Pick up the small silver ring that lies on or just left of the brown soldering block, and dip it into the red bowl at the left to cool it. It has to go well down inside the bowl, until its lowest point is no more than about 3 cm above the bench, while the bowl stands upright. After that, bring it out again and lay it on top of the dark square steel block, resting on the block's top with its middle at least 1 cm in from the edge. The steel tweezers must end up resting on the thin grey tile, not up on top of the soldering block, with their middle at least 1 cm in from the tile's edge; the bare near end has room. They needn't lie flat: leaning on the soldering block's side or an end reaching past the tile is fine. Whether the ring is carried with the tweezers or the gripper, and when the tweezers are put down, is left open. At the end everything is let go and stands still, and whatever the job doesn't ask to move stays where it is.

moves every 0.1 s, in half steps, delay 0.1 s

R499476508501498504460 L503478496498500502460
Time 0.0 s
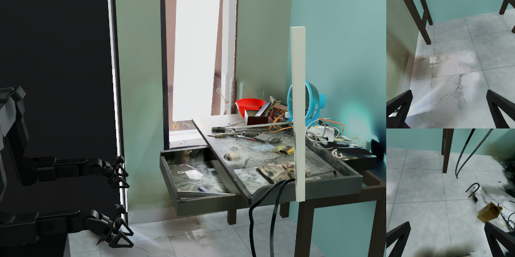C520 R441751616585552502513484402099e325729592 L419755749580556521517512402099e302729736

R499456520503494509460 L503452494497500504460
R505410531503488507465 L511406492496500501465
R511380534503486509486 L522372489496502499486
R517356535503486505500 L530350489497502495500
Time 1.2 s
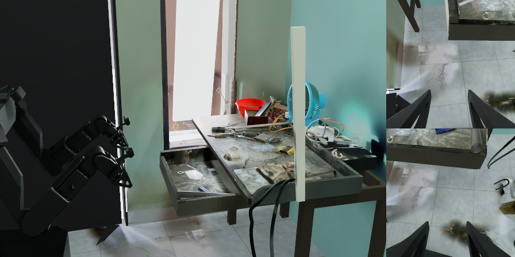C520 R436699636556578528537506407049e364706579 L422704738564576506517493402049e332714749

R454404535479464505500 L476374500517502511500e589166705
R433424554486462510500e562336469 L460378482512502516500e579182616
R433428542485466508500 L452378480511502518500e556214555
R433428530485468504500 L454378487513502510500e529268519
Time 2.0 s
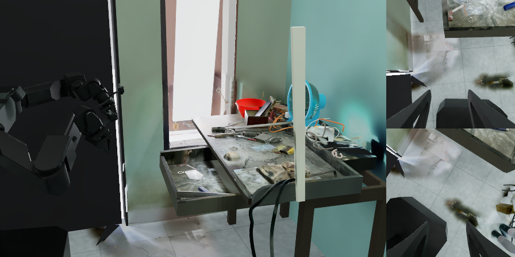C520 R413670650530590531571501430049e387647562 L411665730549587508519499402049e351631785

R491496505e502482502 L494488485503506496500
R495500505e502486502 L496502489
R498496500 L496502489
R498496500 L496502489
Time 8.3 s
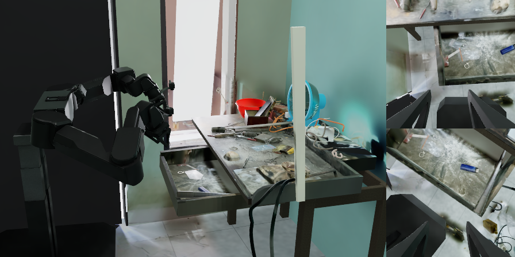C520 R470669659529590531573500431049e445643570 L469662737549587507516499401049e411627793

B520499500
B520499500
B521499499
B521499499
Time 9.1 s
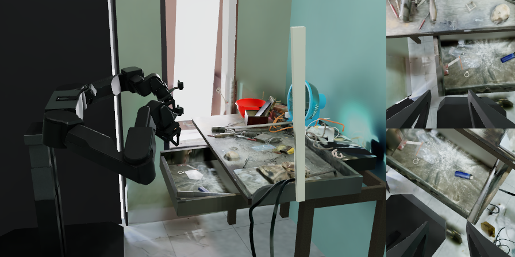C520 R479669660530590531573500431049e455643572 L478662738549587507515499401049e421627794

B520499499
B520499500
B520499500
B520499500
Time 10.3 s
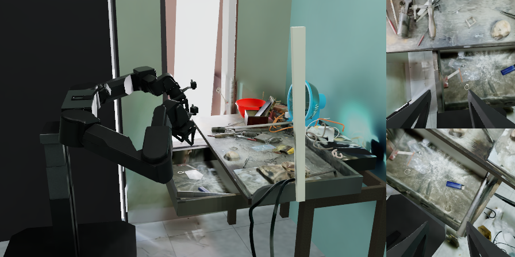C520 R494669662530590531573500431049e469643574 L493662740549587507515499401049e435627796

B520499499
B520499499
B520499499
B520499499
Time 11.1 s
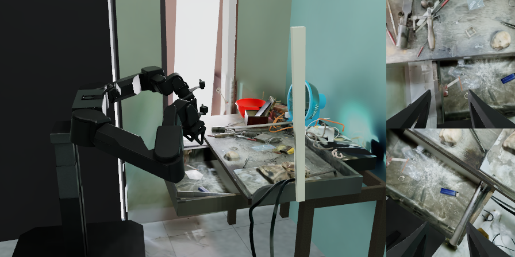C520 R503669664530590531572500431049e478643575 L503662741549587507515499401049e445627798

B521499499
B521499499
B520499500
B520499500
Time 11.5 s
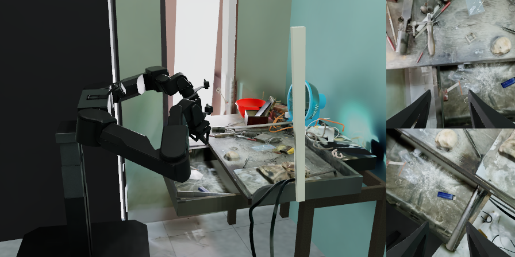C520 R508669664530590531572500431049e483643576 L508662742549587507515499401049e450627798

B520498499
B520498499
B520499499
B520499499
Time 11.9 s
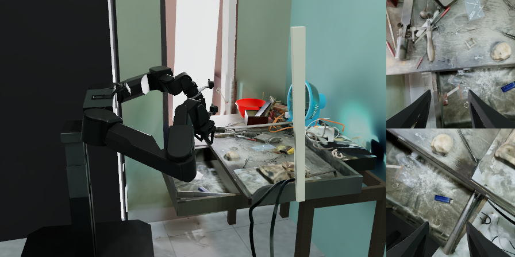C520 R513669665530590531572500431049e488643576 L513662742549587507515499401049e455627799

B520499500
B520499500
B520499500
B521499499
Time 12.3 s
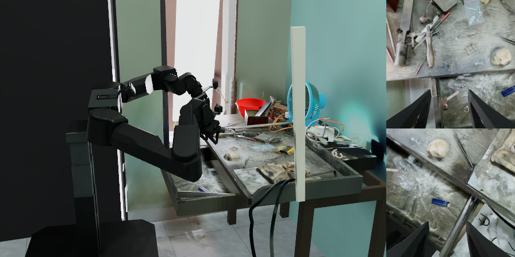C520 R518669665530590531572500431049e493643577 L517662743549587507515499401049e460627800

B521499499
B521499500
B520499500
B520499499
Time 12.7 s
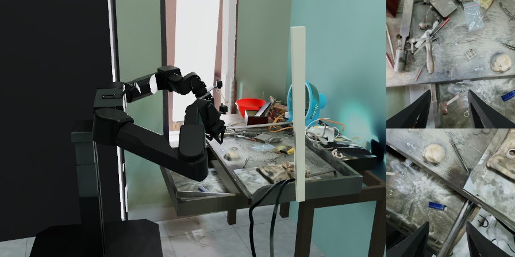C520 R523669666530590531572500431050e498643577 L522662744549587507515499401049e465627800

B520499499
B520499499
B520499500
B520499500
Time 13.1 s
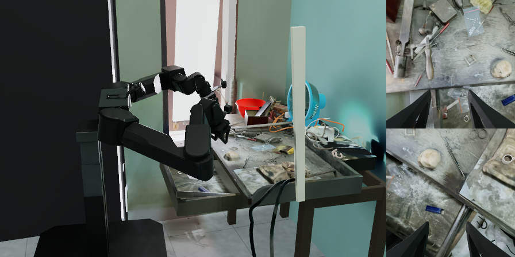C520 R528669666530590531572500431050e502643578 L527662744549587507515499401049e470627801

B520499499
B520499499
B520499500
B521499500
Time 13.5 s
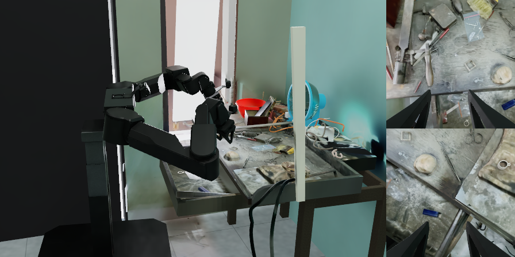C520 R532669667530590531572500431050e507643579 L532662745549587507515499401049e475627802

B521499499
B521499499
B520499500
B520499500
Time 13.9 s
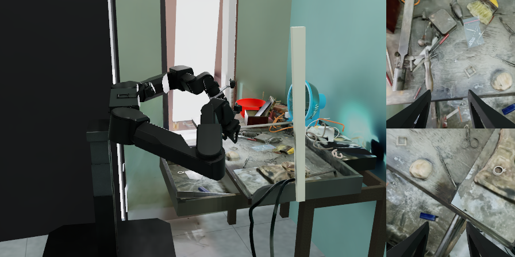C520 R537669668530590531572500431050e512643579 L537662745549587507515499401049e480627802

B520499499
B520499499
B520499500
B520499499
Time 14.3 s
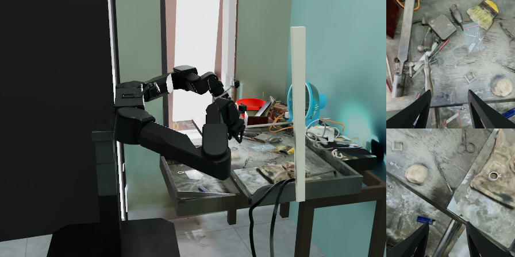C520 R542669668530590531572500431050e517643580 L542662746549587507515499401049e485627803

B520499499
B520499500
B520499500
B521498500
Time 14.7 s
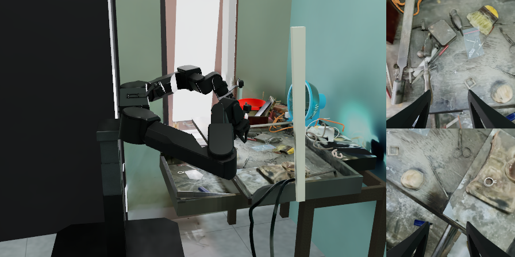C520 R547669669530590531572500431050e521643580 L547662746549587506514499401049e490627803

B521498499
B521499499
B520499500
B520499500
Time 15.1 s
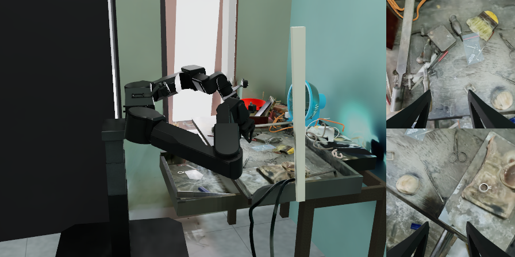C520 R552669669530590531572500431050e526643581 L552662747549587506514499401049e495627804

B520499499
B520499499
B520499500
B520499500
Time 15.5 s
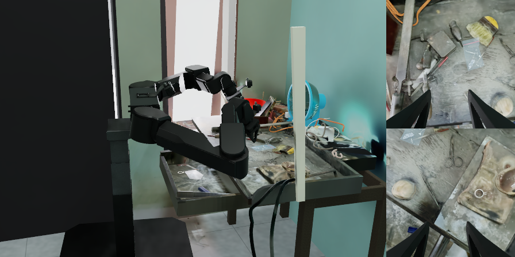C520 R557669670530590531572500431050e531643581 L557662747549587506514499401049e500627805

B520499500
B520499499
B520499499
B520499499
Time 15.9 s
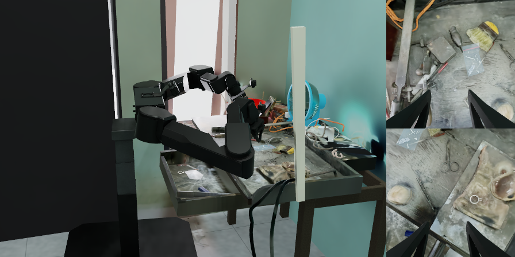C520 R562669670530590531572500430050e536643582 L562662748549587506514499401049e505627805

B520499499
B516499500
B511499500
B506499500
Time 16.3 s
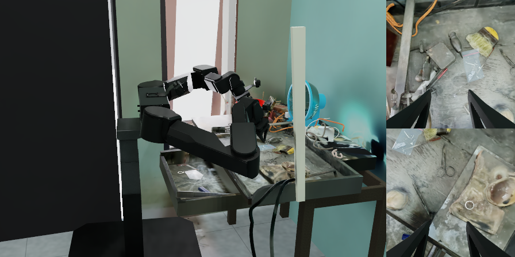C520 R566669671530590530572500430050e540643583 L566662749549587506514499401049e509627806

hold
hold
hold
R497510508495494503485
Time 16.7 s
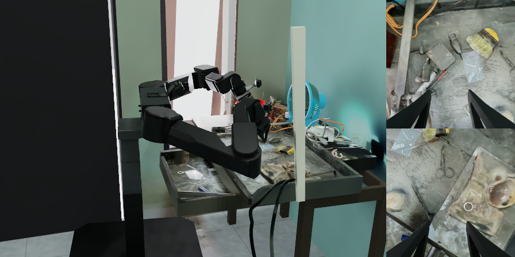C520 R567669671530590530572500430050e541643583 L567662749549587506514499401049e510627806

R492522517493488505485
R486540528489482507492
R478550541486474510500e525474536
R473560547484472512500e528468544
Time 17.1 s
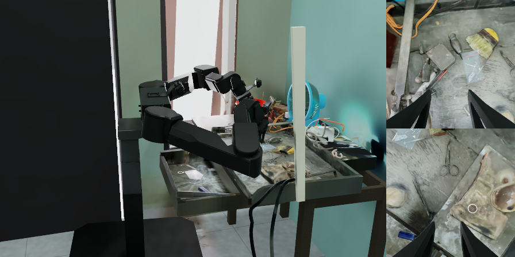C520 R564674674524593529579499438034e543643585 L567662749549587506514499401049e510627806

R487548537481474505500
R484550542483472508500
R485552536485476510500
R491540525491484507500e517472537
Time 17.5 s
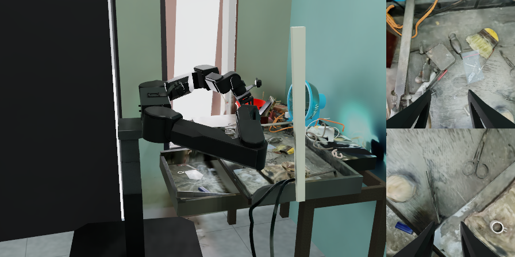C520 R560684682513597521590497456034e548640594 L567662749549587506514499401049e510627806

R494536517491490507500e514462532
R501524510488488500500
R499522520494488501500
R496524514494492503500e510472530
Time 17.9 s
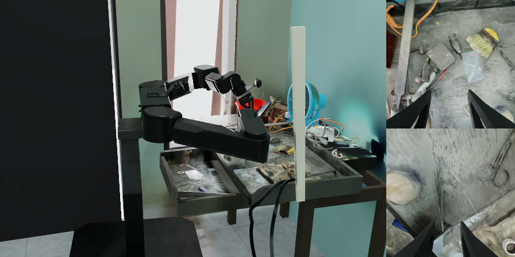C520 R558691686508598516594498466034e551636599 L567662749549587506514499401049e510627806

R499520510495494503500e506462527
R505504505494494499500
R503506508
R499512510496496501500
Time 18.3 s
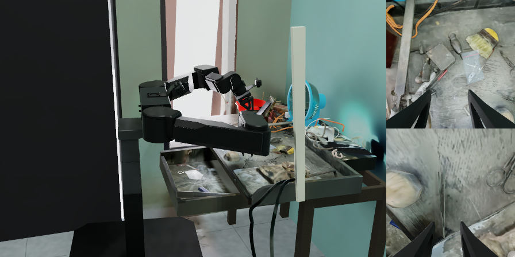C520 R557694687505599514595499470034e552631603 L567662749549587506514499401049e510627806

R497516510496492501500e506470527
R497516510496492501500e506464529
R506504503494496497500
R503502506
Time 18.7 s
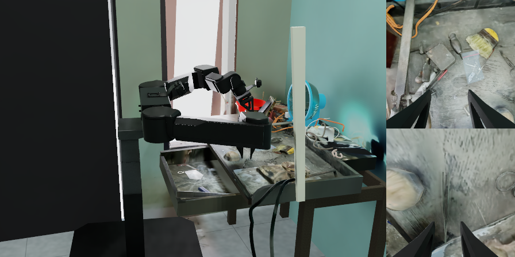C520 R556697688504599512596499474034e552628606 L567662749549587506514499401049e510627806

R501500504
R501500504
R501500504
R499500504
hold
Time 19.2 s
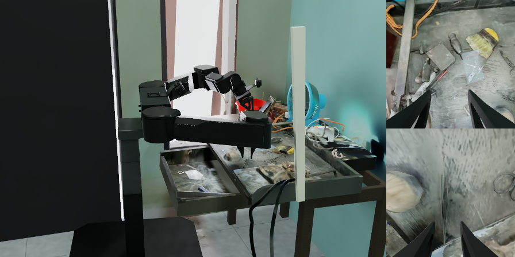C520 R557697688504599512597499474034e553627607 L567662749549587506514499401049e510627806

hold
hold
R500506502
R499512504
R500512502
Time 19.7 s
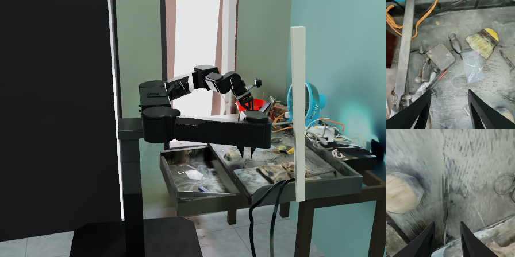C520 R557697689504599512597499474034e553627608 L567662749549587506514499401049e510627806

R500514502e501490510
R500518502e502490512
R500510498
R502504500
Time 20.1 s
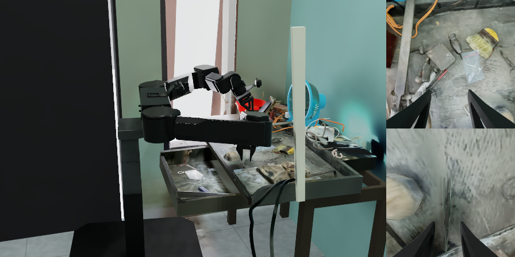C520 R556700689503599512597500475034e553627609 L567662749549587506514499401049e510627806

R502508502
R502508502
R502512502
R502516500
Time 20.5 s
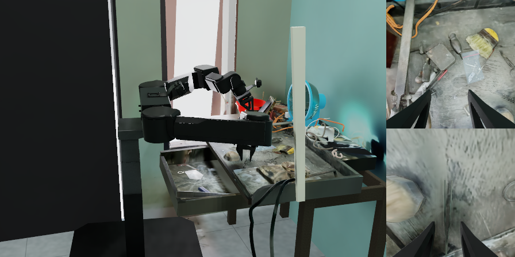C520 R556701690503599512597500475034e554627610 L567662749549587506514499401049e510627806

R498514500e503500506
R498516500e503500508
R500512500
R502510500
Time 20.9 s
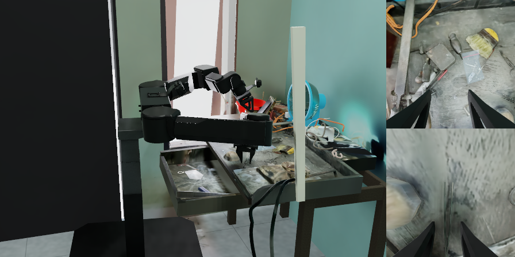C520 R556703690503599512597500475034e554627611 L567662749549587506514499401049e510627806

R502512500
R500500500
hold
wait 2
R500504500500500500473
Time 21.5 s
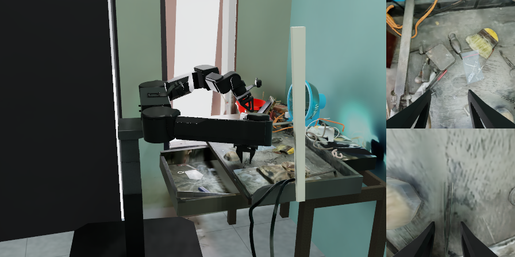C520 R556703690503599512597500475034e554627611 L567662748549587506514499401049e510627806

R500506500500500500473
R502504498500500500486
R502504498
R501480496
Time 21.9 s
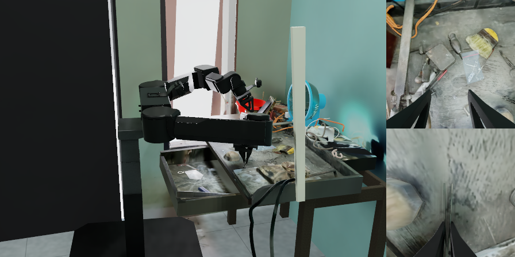C520 R556703690503599512597500475007e554627611 L567662748549587506514499401049e510627806

R501456494
R501442494
R500438498
R495464495
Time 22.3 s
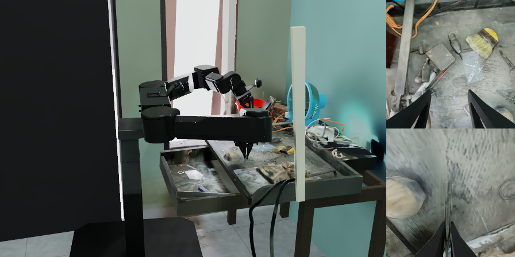C520 R556697690503599511597500475007e553623611 L567662748549587506514499401049e510627806

R497484494
R497494492
R497494492
R497494492
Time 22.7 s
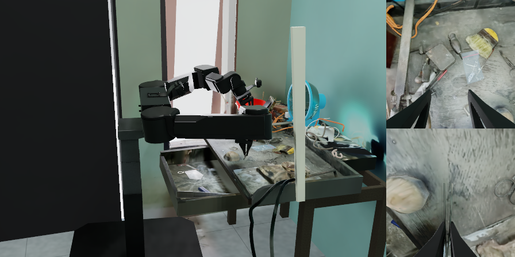C520 R556694690504599511597499475007e553622610 L567662748549587506514499401049e510627806

R497496494
R498496498
hold
hold
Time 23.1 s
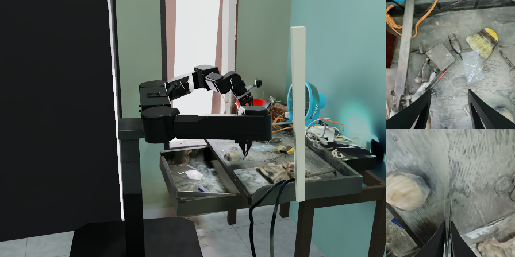C520 R555694689503599512597500475007e552621608 L567662748549587506514499401049e510627806

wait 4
R495498477
R488496456500496500500
R487496436
R487496430498494500500
R489500434498494500500
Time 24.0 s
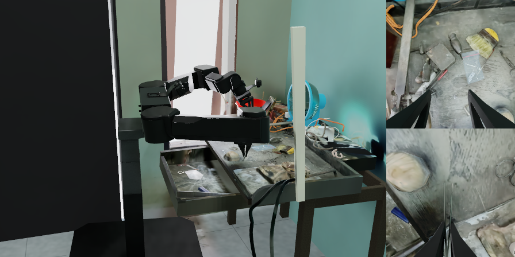C520 R553692681503599513597500478007e548621600 L567662749549587506514499401049e510627806

R499504433498496498500
R502506430498494500500
R506506430
R513506431498498500500e461492448
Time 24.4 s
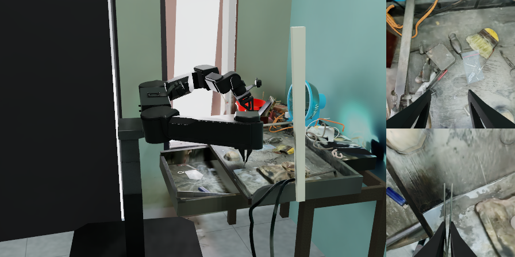C520 R553692667502599513598500482007e541620587 L567662749549587506514499401049e510627806

R515508435498494500500e462492454
R523508438
R522508459
R518518472500502498500
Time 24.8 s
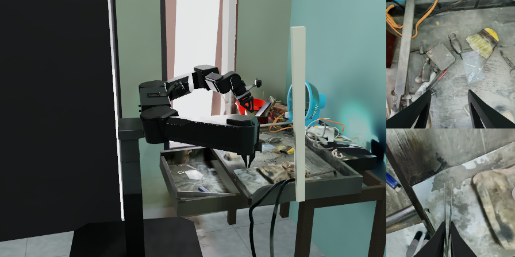C520 R554693655501599512599500486007e534620578 L567662749549587506514499401049e510627806

R515526480
R511530477
R507532481
R506528485
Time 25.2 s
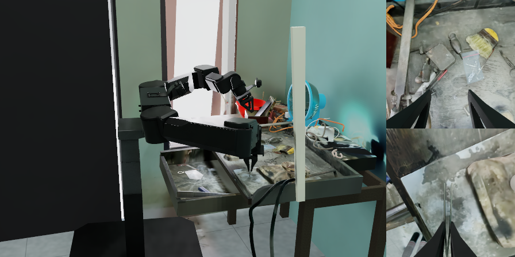C520 R555695652503599513599498487007e532621575 L567662749549587506514499401049e510627806

R506522489
R505522493
R505524493
R503528492
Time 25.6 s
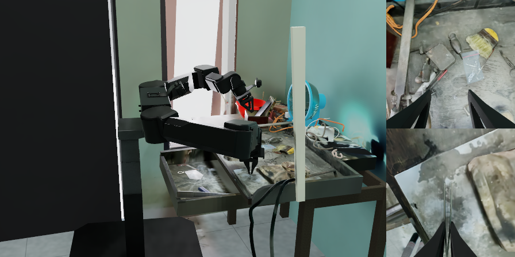C520 R556698651503599513599498487007e532622575 L567662749549587506514499401049e510627806

R505528495
R503522494
R503514494
R505512497
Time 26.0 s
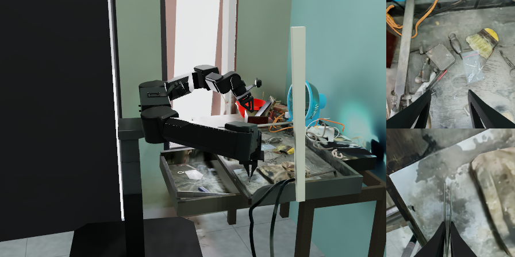C520 R555700651503599513599499487007e532623575 L567662749549587506514499401049e510627806

R505512497
R505510497
R505510497
R502508498
R502506498
hold
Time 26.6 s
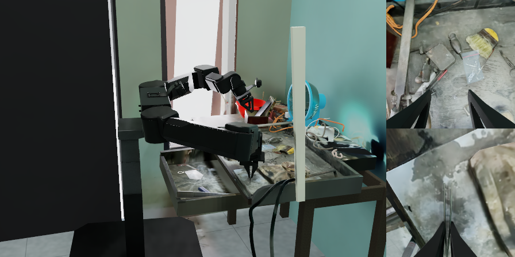C520 R556701650503599512599499486007e533624575 L567662749549587506514499401049e510627806

hold
hold
hold
R500500500498498500521
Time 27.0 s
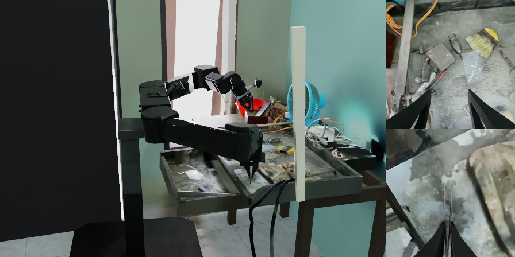C520 R556701650503599512599499486007e533624575 L567662749549587506514499401049e510627806

R500500500498498500521
R500500500500500500513
hold
hold
